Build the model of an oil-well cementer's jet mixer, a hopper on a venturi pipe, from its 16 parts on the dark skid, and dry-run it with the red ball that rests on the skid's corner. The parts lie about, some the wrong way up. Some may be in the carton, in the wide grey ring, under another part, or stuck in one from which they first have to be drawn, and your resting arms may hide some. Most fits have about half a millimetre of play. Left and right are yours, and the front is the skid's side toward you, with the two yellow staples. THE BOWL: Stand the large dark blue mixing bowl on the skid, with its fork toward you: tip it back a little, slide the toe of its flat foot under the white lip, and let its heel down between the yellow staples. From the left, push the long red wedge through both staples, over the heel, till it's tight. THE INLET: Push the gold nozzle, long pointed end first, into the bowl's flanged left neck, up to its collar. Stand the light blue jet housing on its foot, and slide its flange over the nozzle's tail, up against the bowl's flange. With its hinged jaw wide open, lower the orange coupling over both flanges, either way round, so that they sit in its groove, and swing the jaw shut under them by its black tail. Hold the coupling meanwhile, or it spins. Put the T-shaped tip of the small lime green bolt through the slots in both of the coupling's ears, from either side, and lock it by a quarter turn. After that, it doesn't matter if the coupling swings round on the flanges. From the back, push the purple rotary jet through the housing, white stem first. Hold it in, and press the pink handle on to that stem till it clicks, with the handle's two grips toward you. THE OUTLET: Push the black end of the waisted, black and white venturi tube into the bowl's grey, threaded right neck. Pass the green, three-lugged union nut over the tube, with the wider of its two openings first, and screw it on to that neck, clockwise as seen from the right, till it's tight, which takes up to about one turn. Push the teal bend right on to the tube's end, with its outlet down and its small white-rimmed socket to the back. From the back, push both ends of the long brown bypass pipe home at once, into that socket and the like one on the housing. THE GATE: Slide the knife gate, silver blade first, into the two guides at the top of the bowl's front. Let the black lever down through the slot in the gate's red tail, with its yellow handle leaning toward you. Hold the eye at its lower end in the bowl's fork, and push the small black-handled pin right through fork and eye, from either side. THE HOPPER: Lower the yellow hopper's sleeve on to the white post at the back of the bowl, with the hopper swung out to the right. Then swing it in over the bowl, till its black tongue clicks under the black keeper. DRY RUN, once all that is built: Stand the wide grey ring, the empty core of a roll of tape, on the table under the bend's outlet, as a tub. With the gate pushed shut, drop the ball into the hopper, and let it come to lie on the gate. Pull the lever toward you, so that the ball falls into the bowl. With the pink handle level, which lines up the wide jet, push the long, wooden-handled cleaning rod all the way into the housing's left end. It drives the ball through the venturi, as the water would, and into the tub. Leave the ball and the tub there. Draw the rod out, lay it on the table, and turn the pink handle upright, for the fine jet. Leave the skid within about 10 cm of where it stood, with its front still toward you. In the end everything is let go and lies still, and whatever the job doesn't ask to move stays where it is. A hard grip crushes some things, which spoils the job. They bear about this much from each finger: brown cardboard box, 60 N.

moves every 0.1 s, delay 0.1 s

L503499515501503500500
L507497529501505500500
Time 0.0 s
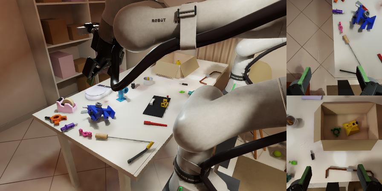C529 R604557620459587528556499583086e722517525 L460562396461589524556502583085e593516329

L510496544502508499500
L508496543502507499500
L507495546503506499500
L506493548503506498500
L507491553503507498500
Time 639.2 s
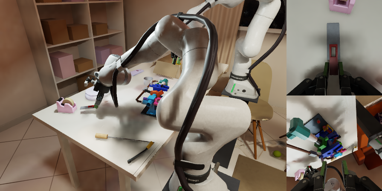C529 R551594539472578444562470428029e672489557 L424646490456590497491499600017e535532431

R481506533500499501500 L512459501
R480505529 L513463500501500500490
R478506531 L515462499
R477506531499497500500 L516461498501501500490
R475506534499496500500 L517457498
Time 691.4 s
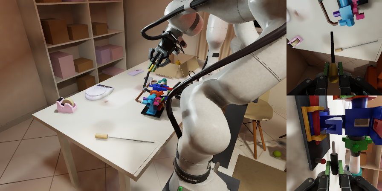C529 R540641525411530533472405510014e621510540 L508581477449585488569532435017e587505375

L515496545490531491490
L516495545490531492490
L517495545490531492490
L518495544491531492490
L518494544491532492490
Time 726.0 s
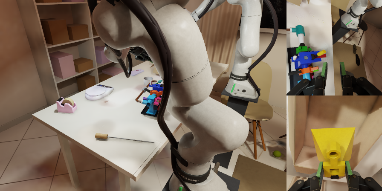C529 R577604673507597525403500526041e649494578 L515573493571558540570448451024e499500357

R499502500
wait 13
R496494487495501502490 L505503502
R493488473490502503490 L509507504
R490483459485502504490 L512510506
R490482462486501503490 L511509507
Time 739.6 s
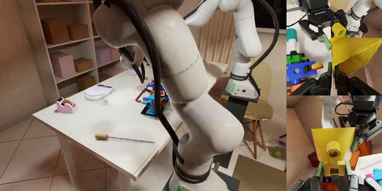C529 R542585510483481403408537509043e626503566 L530584502572556541569447451004e497502366

R500501500501500500510
R500502500
R500503499 L500498501
R499503499 L500498501
R499503500
R499502499
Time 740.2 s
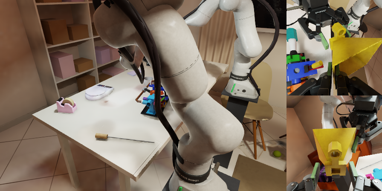C529 R542585510483482403408537509057e626503566 L530585501572556540569447450004e497502366

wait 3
R501502507
R502503514
R503504521
R503504524
R503503523
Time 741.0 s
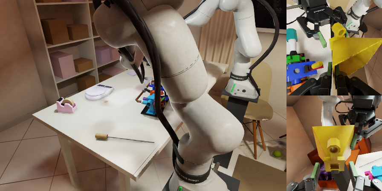C529 R542586512483483403408537510057e626503567 L530584501572556540569447450004e497502366

R503501519
R503500516497499501500
R504500514496499501500
R503500513496499501500
R503501513496499501500
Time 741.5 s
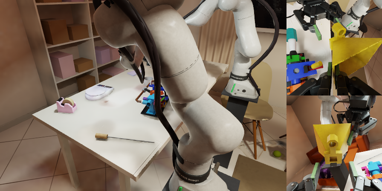C529 R543587519482485403408538511057e627503569 L530584501572556540569447451004e497502366

R502501513497499501500
R502501510497499501500
R501500508497499501500
R501499505496499501500
R501499504496499501500
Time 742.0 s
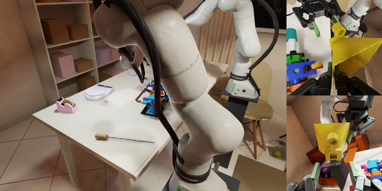C529 R544588521482485403408538512057e626503570 L530584501572556540569447451004e497502366

R501499504496499501500
R500499505496499501500
R499500504497499501500
R498501503
R498501502
hold
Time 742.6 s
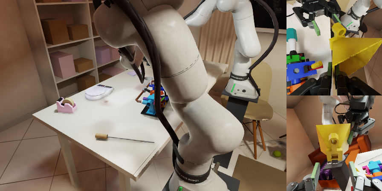C529 R544587522482482403408539510057e625504570 L530584501572556540569447451004e497502366

hold
hold
hold
hold
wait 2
R496507512505501500529 L499502501496496499495
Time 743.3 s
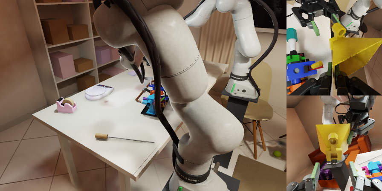C529 R544588522483481403408537509057e624505571 L530584501572556540569447451004e497502366

R491514525509502501529 L498502501492492498495
R486520535513503501527 L498503502489490497495
R482524540515503500519 L497504502487488497495
R480527541516503500511 L497506503487487497495
R479528539516503500500 L496506503486486497495
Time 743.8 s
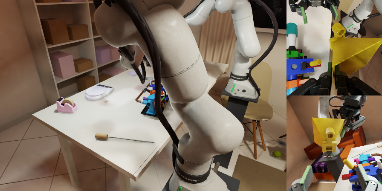C529 R541592532481492402407535515085e624505573 L529584501572557540570439462004e498501366

R479528538516503499500 L496506504486486497495
R479529538516503499500 L496507504486485498495
R479528538516503499500 L496507504487485498495
R478528539516503499500 L495506504487485498495
R478528540516503499500 L495507504487485497495
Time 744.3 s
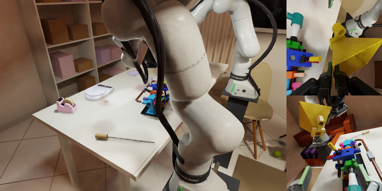C529 R536601548478510403408530524086e623507576 L529585502569560541570431484004e502499368

R478528540516503499500 L495507504487485497495
R478528541516503500500 L496507504487485497495
R478528541516503500500 L495507504487485497495
R478527541516503500500 L494507504487485497495
R478527541516503500500 L494507504487484497495
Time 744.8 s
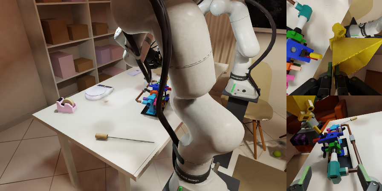C529 R530610563476529407408524532086e621509578 L528586503565563542567426506004e508497369

R477527541516503500500 L494507504488484497495
R477527541516503500500 L493507504488484497495
R477527542516503501500 L493507503488484497495
R477528542516503501500 L493506503488484497495
R478527542516503501500 L494506503489485497495
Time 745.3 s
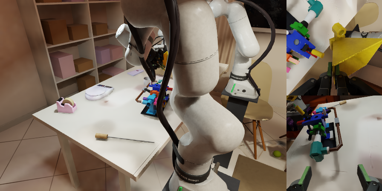C529 R525617576473544414409518537086e618512579 L527587503562566543560425527004e513495371

R478527543516503501500 L494506503489485497495
R477527543516503501500 L495506503489484496495
R477526543516503501500 L495505504489484496495
R477526543516503501500 L495505503489484496495
R478525541515503501500 L495505503490485497495
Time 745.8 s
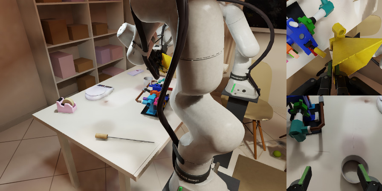C529 R519626592471559425410509542086e614516581 L526588504559568544549427548004e519493373

R479523537513503501500 L495505503491486497495
R481520532511503501500 L495505503493488498495
R485514521508502501500 L495505503491486496495
R488508513505502501500 L494506503489482495495
R491504507503502501500 L493506504487479494495
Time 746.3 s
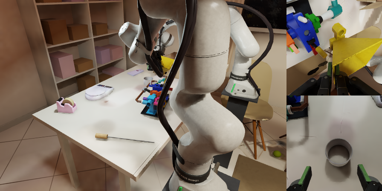C529 R514634604469569435411502545086e611520583 L525590505555571544537432563004e524492375

R492502505503502501500 L493507504486478494495
R493501504502502501500 L493507504486477494495
R493501504 L493507504486477494495
R494501502 L493507504486477494495
R495501500 L493506504486476494495e524500509
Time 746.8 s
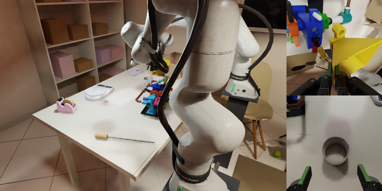C529 R513634606468571437411501545086e610521583 L523591506550574545509444582004e531492377

R497501499 L494508503490482496495e526501511
R497501498 L495508504494487497495
R498500497 L495509504497492499495
R498500498 L495512503498494500495
R499499499 L495513502498495500495
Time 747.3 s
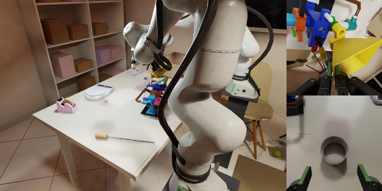C529 R512635606468571437411500546086e610521583 L523593506547576545491453588004e537492380

L495511503499496501495
L495508503500497501495
L496505503
L496502503
L497501502
